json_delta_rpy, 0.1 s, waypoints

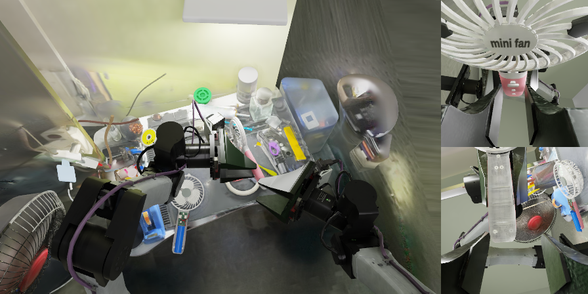R 273 -52 166, 50 85 -16, -28 -1 -96, 64. L 322 -19 168, 8 -100 -4, 20 -2 98, 27. Camera 51 29 846, 43 3 -90, 5 -100 -1

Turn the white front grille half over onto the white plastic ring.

{"right": {"position": {"x": 14.5, "y": 5.3, "z": 20.1}, "rotation": {"roll": 1.5, "pitch": -4.0, "yaw": -1.9}, "grip": 0.69}, "left": {"position": {"x": -0.3, "y": -0.3, "z": -0.6}, "rotation": {"roll": -0.1, "pitch": -0.2, "yaw": 0.0}, "grip": 0.00}}
